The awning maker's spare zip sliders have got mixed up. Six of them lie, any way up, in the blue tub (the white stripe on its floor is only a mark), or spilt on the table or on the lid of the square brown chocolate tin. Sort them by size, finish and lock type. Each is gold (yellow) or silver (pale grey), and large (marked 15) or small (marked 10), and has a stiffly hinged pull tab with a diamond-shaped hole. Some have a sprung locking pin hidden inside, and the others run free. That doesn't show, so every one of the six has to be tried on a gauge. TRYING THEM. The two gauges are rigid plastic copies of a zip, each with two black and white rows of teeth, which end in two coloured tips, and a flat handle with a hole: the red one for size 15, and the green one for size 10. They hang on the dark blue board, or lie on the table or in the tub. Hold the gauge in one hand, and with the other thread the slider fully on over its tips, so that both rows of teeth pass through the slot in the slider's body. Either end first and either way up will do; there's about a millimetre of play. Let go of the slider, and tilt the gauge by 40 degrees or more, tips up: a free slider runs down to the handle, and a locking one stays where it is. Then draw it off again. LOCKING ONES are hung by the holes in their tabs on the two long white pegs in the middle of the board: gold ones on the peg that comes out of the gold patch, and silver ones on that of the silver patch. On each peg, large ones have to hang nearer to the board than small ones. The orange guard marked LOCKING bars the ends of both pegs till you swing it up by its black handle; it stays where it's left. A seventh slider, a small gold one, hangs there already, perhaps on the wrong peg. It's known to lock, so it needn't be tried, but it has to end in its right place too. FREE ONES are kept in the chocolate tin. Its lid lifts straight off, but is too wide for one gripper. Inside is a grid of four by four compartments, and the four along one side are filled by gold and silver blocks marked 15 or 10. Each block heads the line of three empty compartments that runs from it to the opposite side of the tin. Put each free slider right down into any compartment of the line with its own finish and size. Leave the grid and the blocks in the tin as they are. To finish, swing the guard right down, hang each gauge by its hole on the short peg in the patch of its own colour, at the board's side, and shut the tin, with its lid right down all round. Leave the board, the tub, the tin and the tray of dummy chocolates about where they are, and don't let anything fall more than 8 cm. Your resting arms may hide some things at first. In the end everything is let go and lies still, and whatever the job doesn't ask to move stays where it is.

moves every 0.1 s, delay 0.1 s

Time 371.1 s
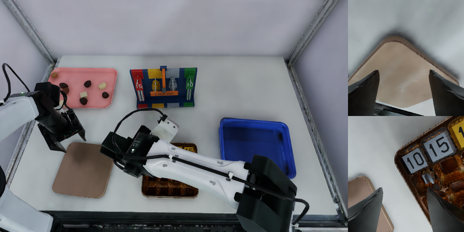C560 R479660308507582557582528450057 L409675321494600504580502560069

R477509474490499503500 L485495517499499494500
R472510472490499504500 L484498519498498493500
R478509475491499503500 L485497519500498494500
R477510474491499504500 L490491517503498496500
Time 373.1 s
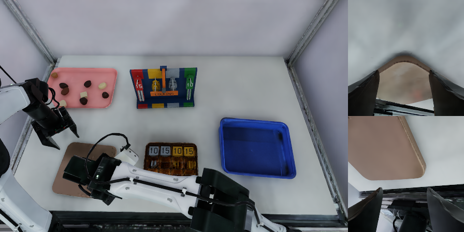C560 R442670283470592525575539447057 L402677325502600497577500563069

R500516492496499499500
R502514494498500498500
R504512495498500498500
R505512496499500497500
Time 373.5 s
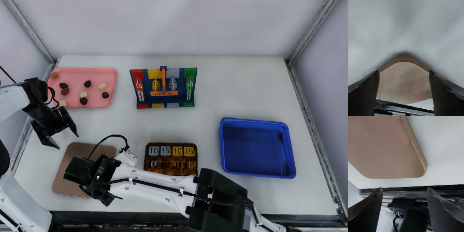C560 R440671282468592523575539446057 L402677325502600497577500563069

R506512496499500497500
R506511496499500496500
R506511496499500497500
R505508497
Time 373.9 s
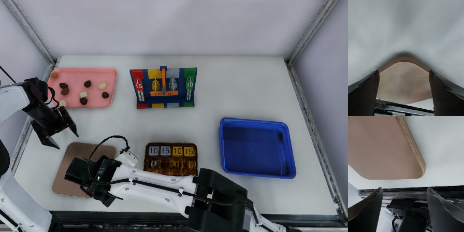C560 R440672281468592522575539446057 L402677325502600497577500563069

R504505498
R502501500
hold
hold
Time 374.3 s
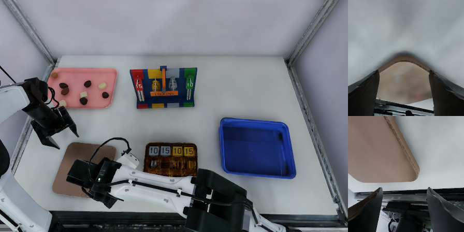C560 R442674280470593522576537446057 L402677325502600497577500563069

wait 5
R495502499 L502508498
R492505498 L503514496500501500500
R491506498 L503514496
R490507499501500500500 L503518495
R490504500 L503517498
R490501502502501502500 L502518499
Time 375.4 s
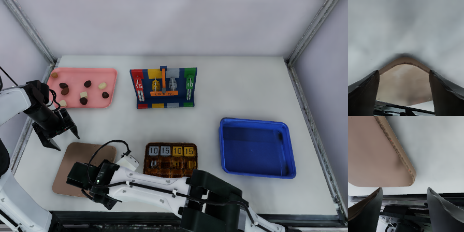C560 R441678279472594521576535446057 L402679324502600497577500563069

R491500502502501502500 L502518498
R492501503502501503500 L502516498
R492503504502501503500 L502514497
R492505504502500502500 L502512497
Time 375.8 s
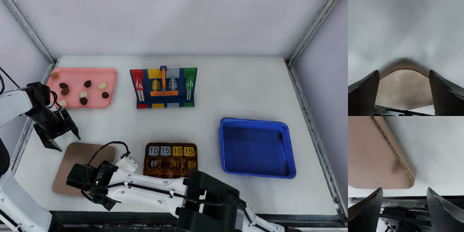C560 R440679279472594521576535446057 L402681324502600498577500563069

R494508504 L502511497
R496508503 L503511496
R496504503 L503511496
R496500503 L502510496
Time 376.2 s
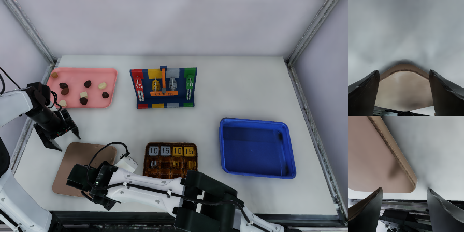C560 R440681279471594521576535445057 L402681324502600498577500563069

R496500503 L501507498
R496500503 L501502500
R497500503
R497500503
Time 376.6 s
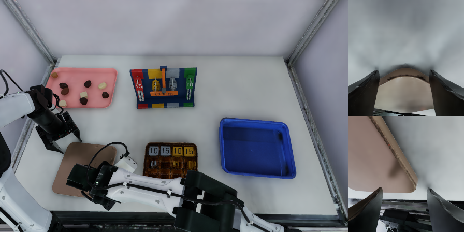C560 R439681279471593521576536446057 L402684323502600497577500563069

R497500503
R498500502
R498500502
hold
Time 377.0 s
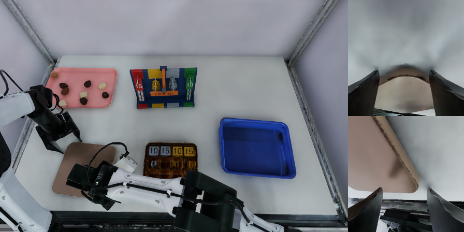C560 R439681280470593521576537446057 L402684323502600497577500563069

hold
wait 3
R501501498501502500500 L501499501
R501502496501503500500 L503500502501502500500
R502502496 L503500502
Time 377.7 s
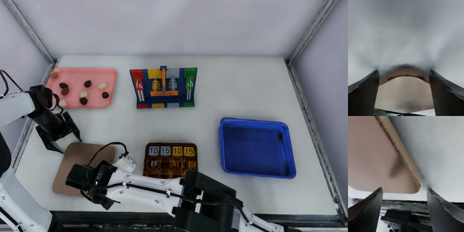C560 R438680280470593523575538446057 L402684323502600497578500563069

R502502496 L502500501
R503502497
R504503498
R504503498
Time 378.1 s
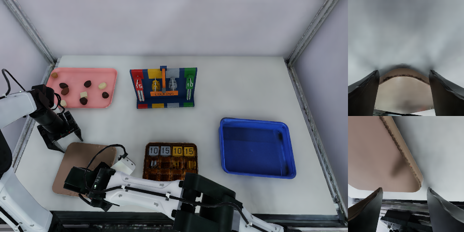C560 R438680279470592524575539446057 L403684324502600497578500562069

R504503498
R504502498
R505502498
R505503498
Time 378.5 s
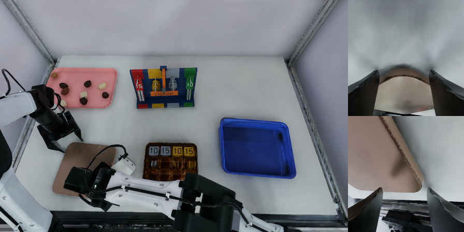C560 R437680280470592525574539445057 L403684324502600498579500562069

R505503498
R505503498
R505503498
R503501500 L502500496
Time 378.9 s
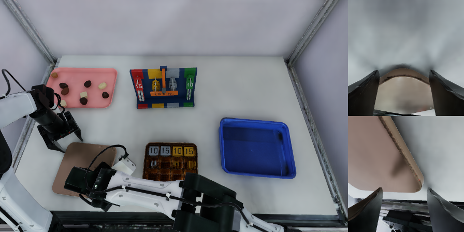C560 R437680280469592525573539444057 L403684324502600498579500562069

R501499503 L504500494
R499499504 L505501492
R498500505 L506501491
R498501506 L505502493
R498502506 L505503494
